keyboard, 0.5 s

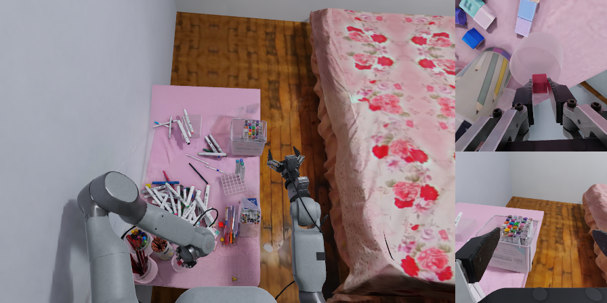R 217 1054 585, -13 26 96, 99 -1 14, 100. L -191 1264 174, -36 93 -11, 66 18 -73, 16. Camera 1336, 0 88 47, 100 0 0

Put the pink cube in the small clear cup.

L> a4 f11 w2 x7
